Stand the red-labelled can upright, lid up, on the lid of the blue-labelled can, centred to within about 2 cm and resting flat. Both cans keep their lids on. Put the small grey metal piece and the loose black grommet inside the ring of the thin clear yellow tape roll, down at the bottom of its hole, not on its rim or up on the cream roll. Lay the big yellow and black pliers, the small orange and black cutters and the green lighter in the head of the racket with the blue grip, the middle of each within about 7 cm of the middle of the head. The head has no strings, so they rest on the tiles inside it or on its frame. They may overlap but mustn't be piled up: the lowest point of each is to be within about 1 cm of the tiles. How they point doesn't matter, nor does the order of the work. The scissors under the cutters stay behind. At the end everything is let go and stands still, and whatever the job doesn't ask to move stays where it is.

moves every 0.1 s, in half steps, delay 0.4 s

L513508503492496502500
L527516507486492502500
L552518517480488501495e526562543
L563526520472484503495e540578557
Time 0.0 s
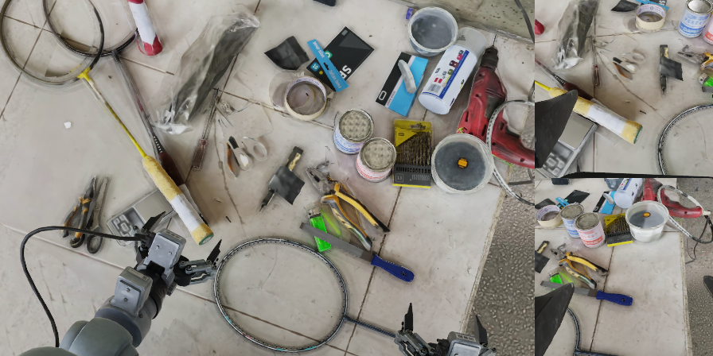C576 R576806277512558580598503483102e557729132 L477811310534561571590500457102e413731182

L550508517484492500500
L550508517485490498495
L551528513476484502500e505564596
L552516515483488498500e475550600
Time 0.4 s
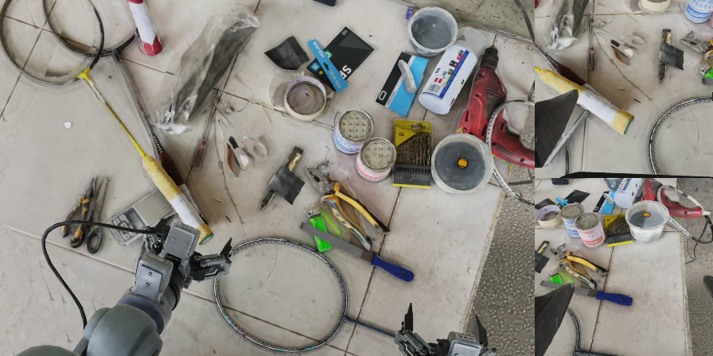C576 R576806277512558580598503483102e557729132 L482817311527572564593497464100e417738186

L544520517483490505495e473546621
L557532513476482502500
L548516518486490502500
L547520514485486500500e548536562
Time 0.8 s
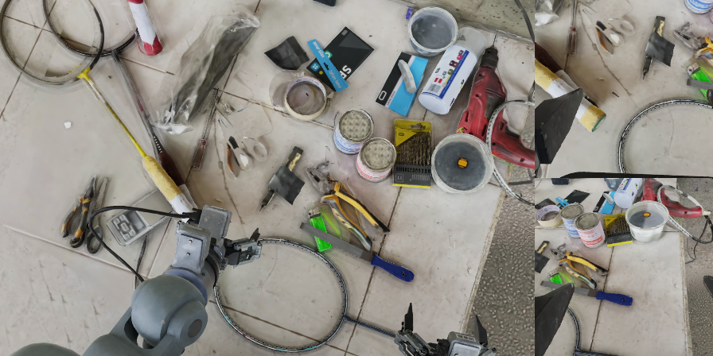C576 R576806277512558580598503483102e557729132 L492820314522580556596492474094e424751198

L551532513478478502500e577540562
L545520515485486500500
L545520515485484500493
L549532512480476501493e585524547
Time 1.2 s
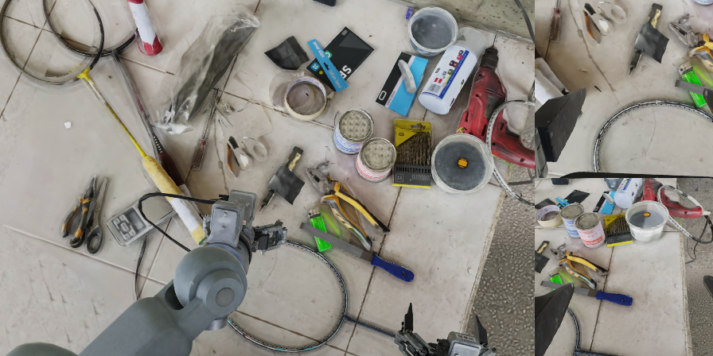C576 R576806277512558580598503483102e557729132 L501825316515587546599491485090e426759217

L545520513487484497495e546516556
L536522517488482501495
L549532514480474501500
L571532516479468497494e585506568
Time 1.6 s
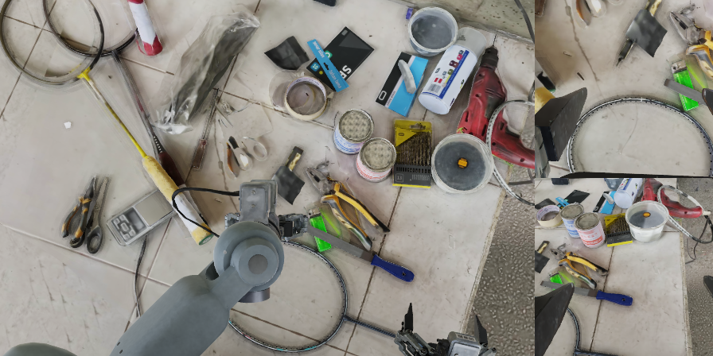C576 R576806277512558580598503483102e557729132 L510830317509593536600490501087e440765225

L557536518479468499500e546500595
L553536519482470501494
L555534520484468500500
L556534514484468500494e531482601
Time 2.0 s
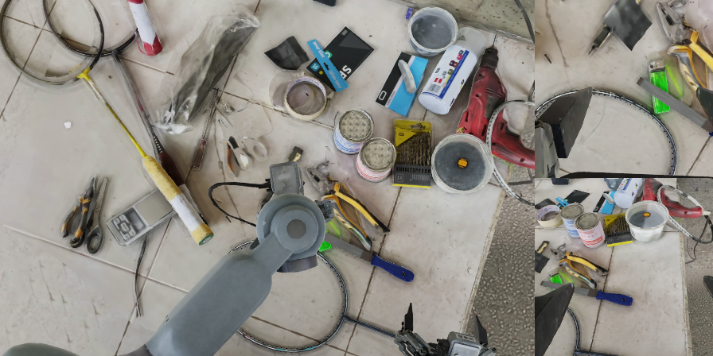C576 R576806277512558580598503483102e557729132 L520835320505597526598490518081e455767235

L547530514486472502500e524478597
L525520516490482503500
L522516513492484502500
L524516506492482500500
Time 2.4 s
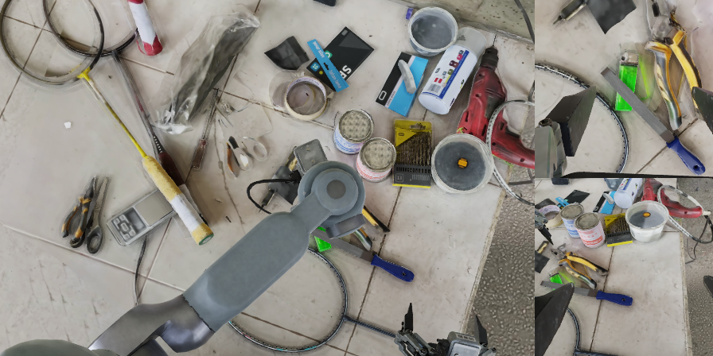C576 R576806277512558580598503483102e557729132 L533841323502599513590492543075e463766252

L525514508494486500500e511482549
L519512507496488501500e508482544
L509510510499492502500
L510508506496494501500
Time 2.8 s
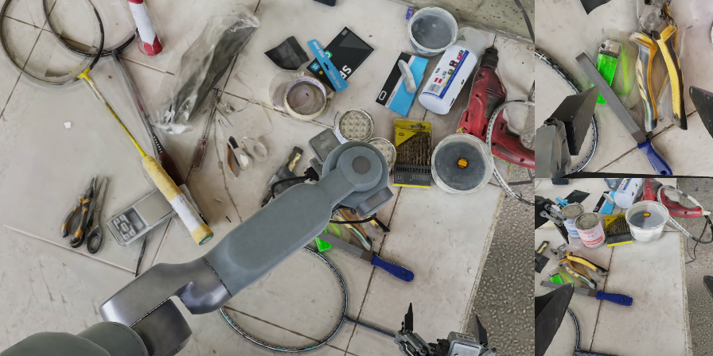C576 R576806277512558580598503483102e557729132 L539845325500600506582497556072e467763265

L513508501496492499500
L514506505498490501500e503484532
L511508503498492501500e502482537
L505506509499496502500
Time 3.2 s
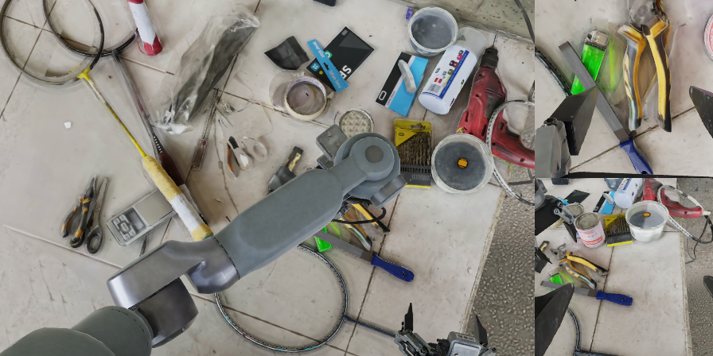C576 R576806277512558580598503483102e557729132 L543848326500600503578498563072e470760273

L499504504
hold
hold
hold
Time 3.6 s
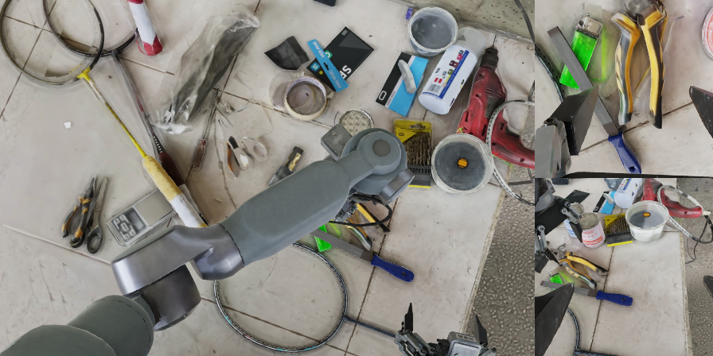C576 R576806277512558580598503483102e557729132 L545849326500600500574500567072e471758277

L500518500500498500500
L500534500
L494552500500494500500
L494558502500494500500e504488522
L492544500e502486524
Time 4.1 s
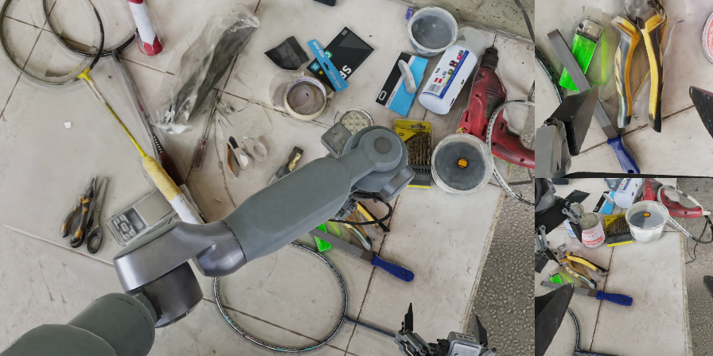C576 R576806277512558580598503483102e557729132 L546850327500600500573500568072e472757278

L487526506
L493516506
L499514502
L502508499e502492514
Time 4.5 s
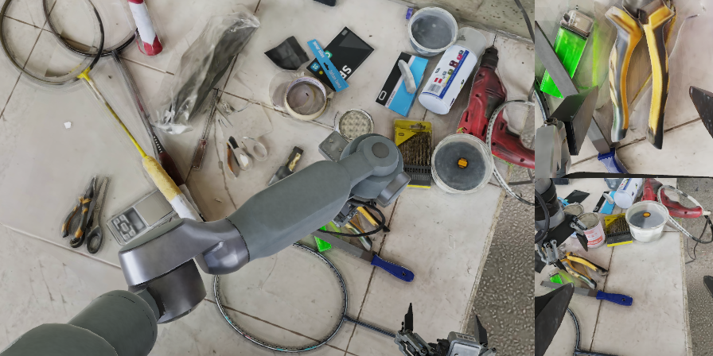C576 R576806277512558580598503483102e557729132 L546859326501600500571499570072e473756280

Le497492513
L495500505501500502460
L497500503500500500460
L499500502500500500460
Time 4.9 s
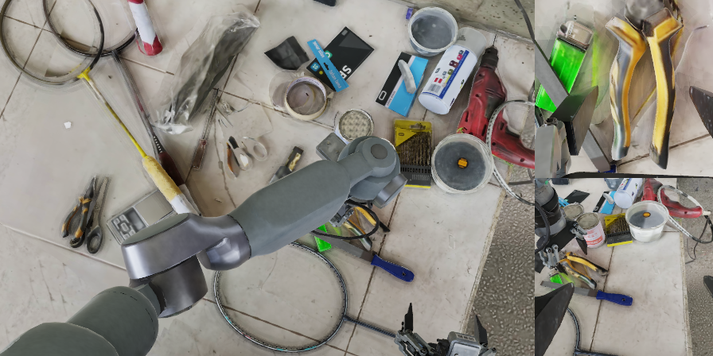C576 R576806277512558580598503483102e557729132 L545862327500600500571500570072e473755281

L501500502500500500460
L501500502500500500460
L501500502500500500460
L500474500
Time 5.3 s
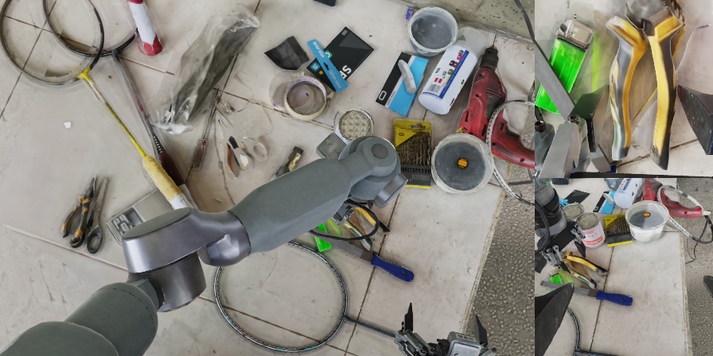C576 R576806277512558580598503483102e557729132 L545863327500600500571500570055e473754283

L500448500
L507432502
L511428503
L509456502e478488525
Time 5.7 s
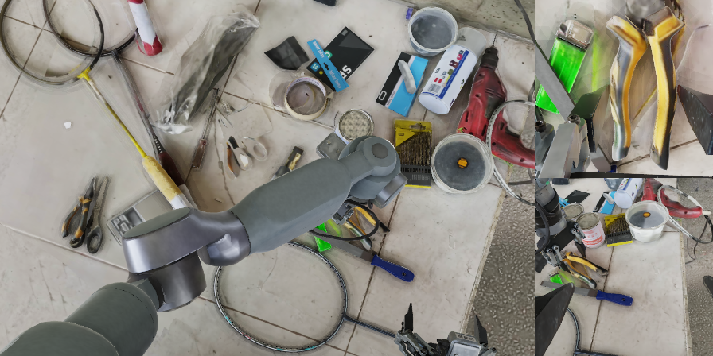C576 R576806277512558580598503483102e557729132 L545862327500600499571501570055e473754283

L505482505e487488522
L499496504
hold
L504496501
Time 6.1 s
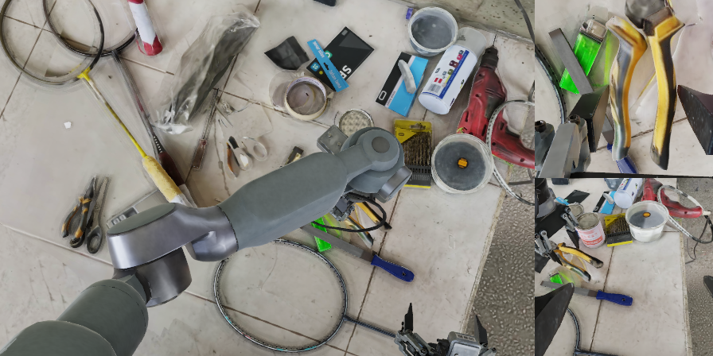C576 R576806277512558580598503483102e557729132 L545851326500600499571501571055e468754285

L504498499
hold
hold
hold
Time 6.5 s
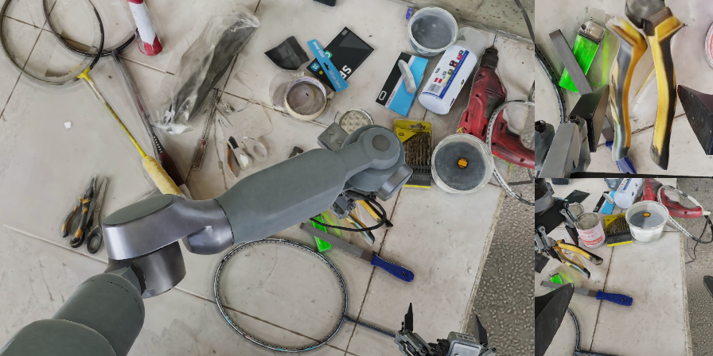C576 R576806277512558580598503483102e557729132 L544850327500600500571500570055e466753287

hold
L487498481
L473498462
L460502444
L459502439e432506495
L460500436e432500500
L457500439
L460498436
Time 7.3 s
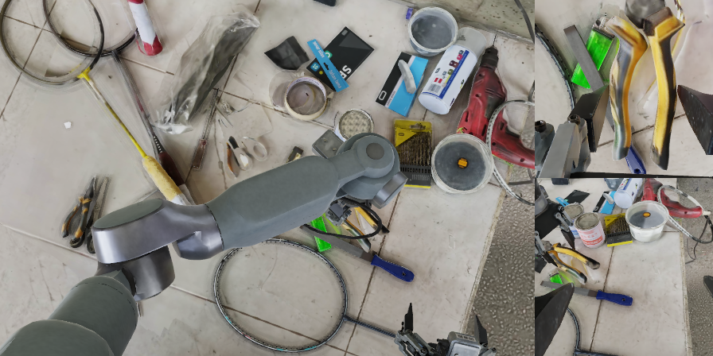C576 R576806277512558580598503483102e557729132 L541849322500600500571500571055e461754286

L459500434
L474500459
L474500459
L464498452e455498487
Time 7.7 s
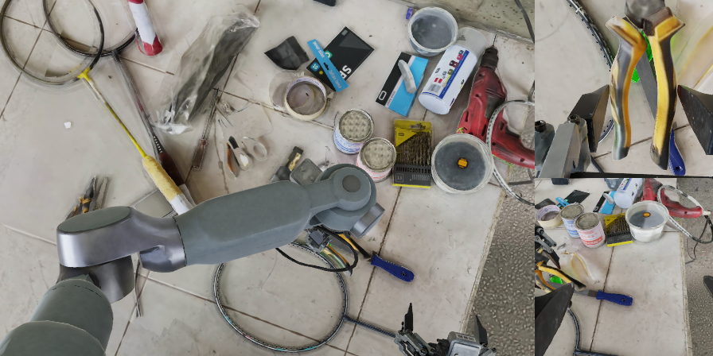C576 R576806277512558580598503483102e557729132 L533849310500600500571500571055e449755284

L453502434e445500480
L473502455
L477510461
L470516458
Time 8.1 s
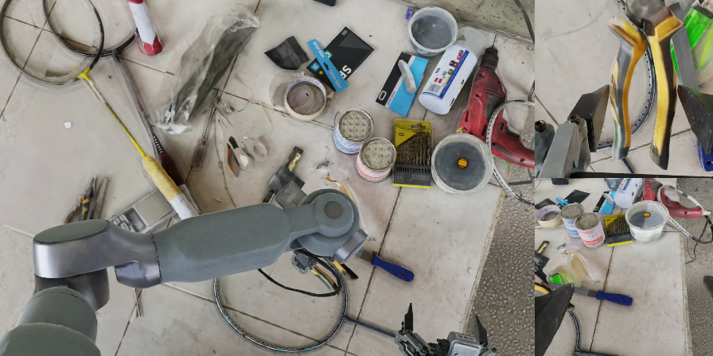C576 R576806277512558580598503483102e557729132 L527849301500600500571500571055e441756280

L459522447
L476516463
L488522485
L495528495e500512471
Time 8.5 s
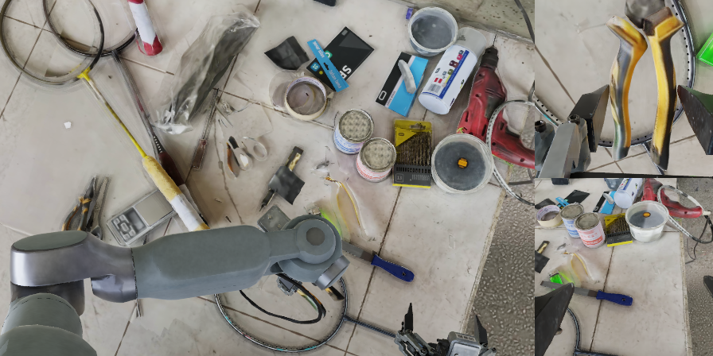C576 R576806277512558580598503483102e557729132 L521850292500600500571500571055e434756277

L490532494e504514468
L494528493
L494522500
L496518499
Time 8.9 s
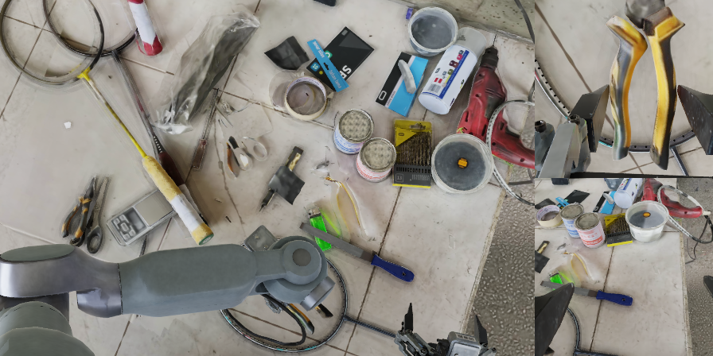C576 R576806277512558580598503483102e557729132 L517854286500600500571500570055e430757273

L496512499
L496512499
L498514501e504508482
L498518499e504510478
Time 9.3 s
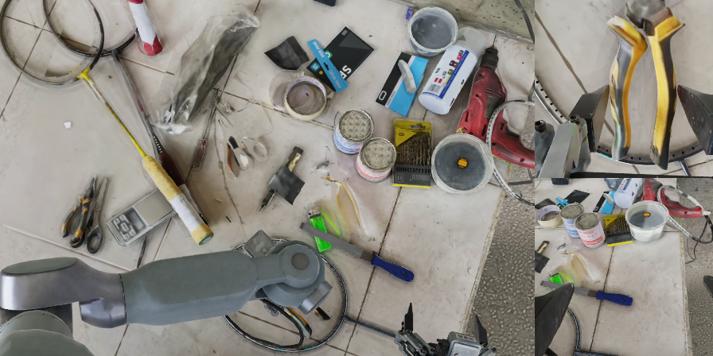C576 R576806277512558580598503483102e557729132 L516859285500600500571500570055e430759269

L497514497
L494508502501500502514
L497502503502500499510
L498502501500500500508
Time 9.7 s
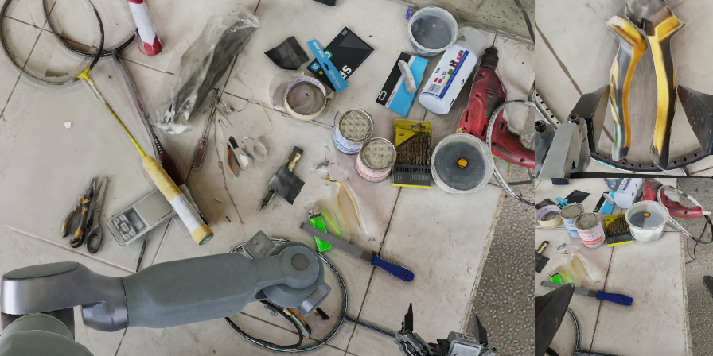C576 R576806277512558580598503483102e557729132 L516861285500600500571500570055e431759267

L496502499
L494504500
L496502501
hold
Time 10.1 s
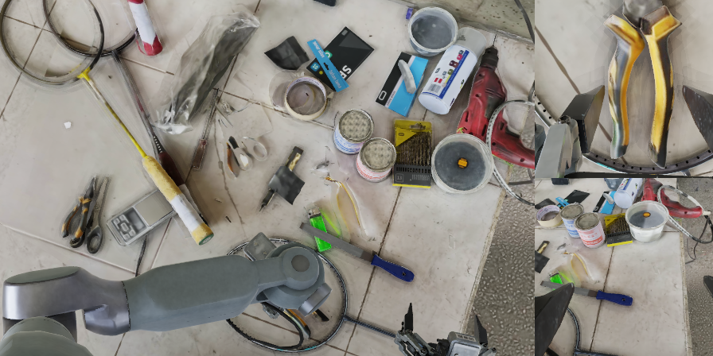C576 R576806277512558580598503483102e557729132 L516862285501600500571500570063e432760266

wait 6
L500478500
L500456500
L489426507501506498500
L476408511503510495500
L455436516503516495500e434470508
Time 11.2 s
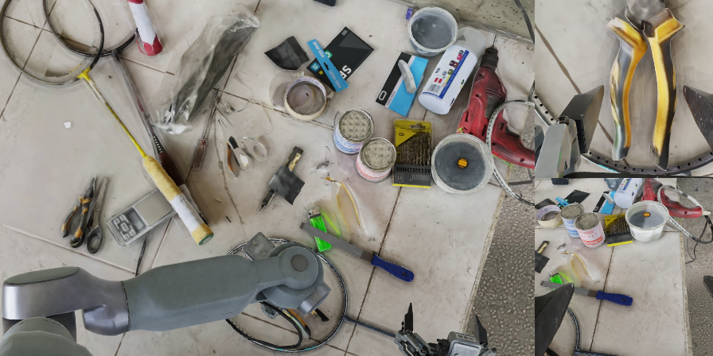C576 R576806277512558580598503483102e557729132 L515862285500600499571501570064e431760266

L447470518502522493500e430466502
L432490516500522494500
L430492517500522494500
L434494518503520495500
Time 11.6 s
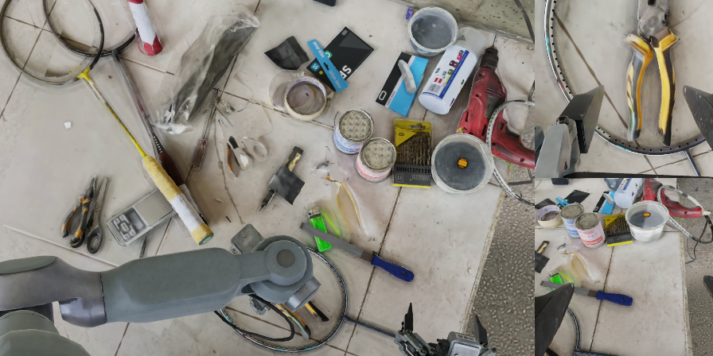C576 R576806277512558580598503483102e557729132 L510849286500600500574500567064e423756269

L432496516501520496500
L460496507499512496500
L458496513501512498494
L452496513500520494494
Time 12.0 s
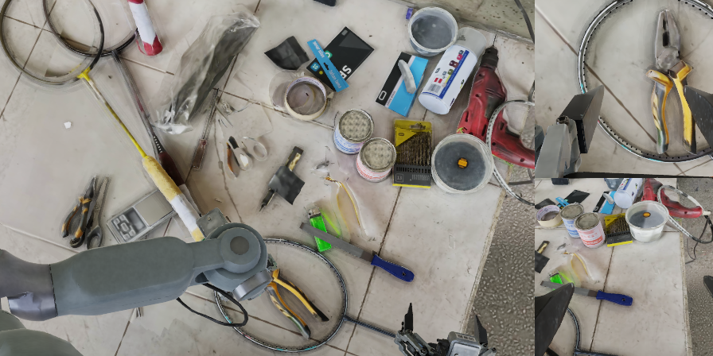C576 R576806277512558580598503483102e557729132 L497847290505600501584496554064e409748269

L427500522501522496495
L458500513501512498500
L459500511499510498500
L448500516501518496500
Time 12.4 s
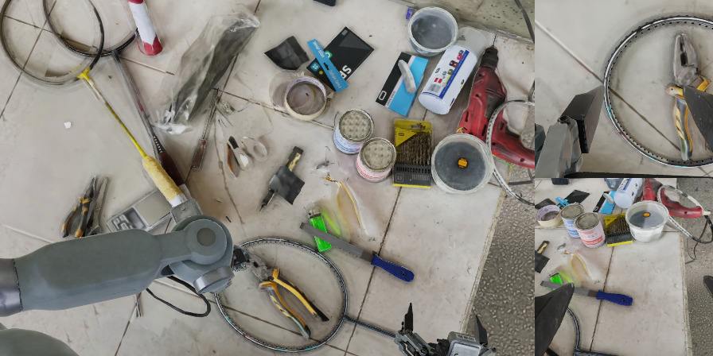C576 R576806277512558580598503483102e557729132 L487846293508600500590493544061e399740270

L424502527501520498500
L455502516502512499500
L457502516501512498500
L449502518501518496500
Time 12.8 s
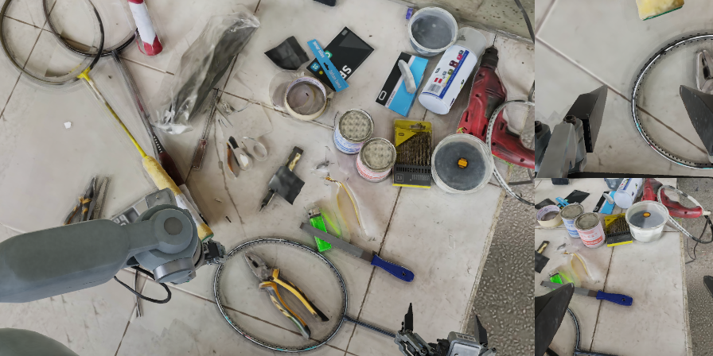C576 R576806277512558580598503483102e557729132 L476846296511599500594490533058e392731270

L420504528502520499500e473458491
L454504514499510498500e485480492
L455504518499510498495
L448504522501518496495
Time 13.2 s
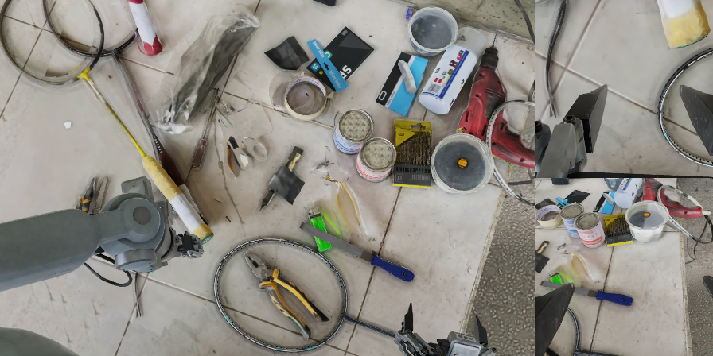C576 R576806277512558580598503483102e557729132 L466846300514599499597487521058e386723270

L424506533502520499500
L453504519500510500500
L456504520501510498500
L449506524501518496500
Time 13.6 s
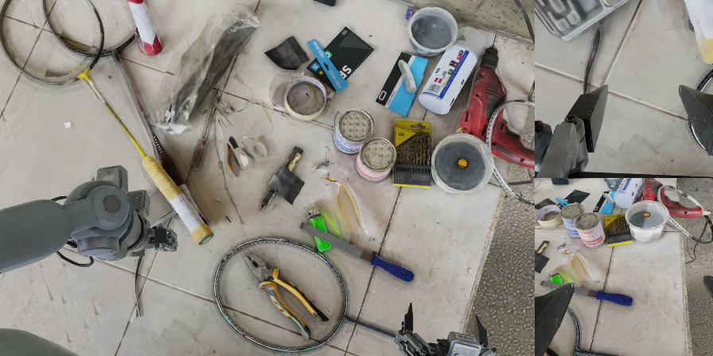C576 R576806277512558580598503483102e557729132 L456847304516599498598484510056e382717270

L422508533502518499500
L454506523502510499500
L454506521500510500500
L449506524499518496500
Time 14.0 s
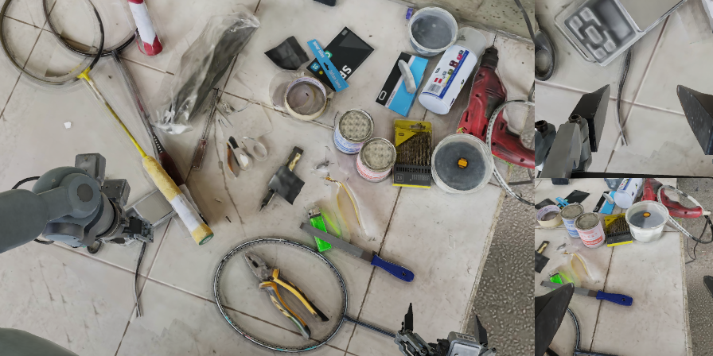C576 R576806277512558580598503483102e557729132 L446847308518598496598482499054e380712270

L425508537501518498500
L449506524502508499500e502484514
L456506520500508500500e503488518
L460506519499514496500
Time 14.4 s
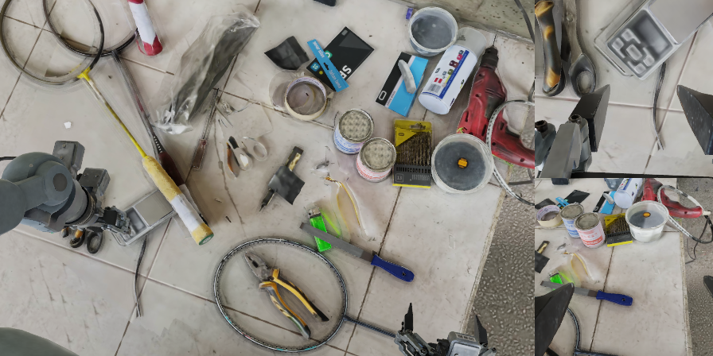C576 R576806277512558580598503483102e557729132 L436848313520598495597480488054e379709271

L449506526502514499500
L458506520502510499500
L473504514499508498500
L476504513500506500500
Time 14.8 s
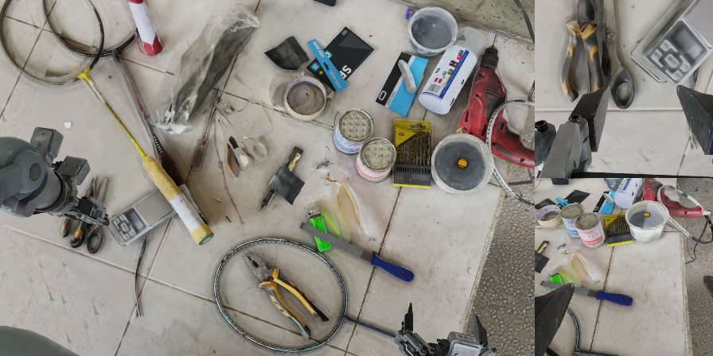C576 R576806277512558580598503483102e557729132 L426849318522597493595478478054e379706273

L480504512502504499500
L486504508501504498500e504492515
L485504506499504498500e505490519
L484500509500504500500
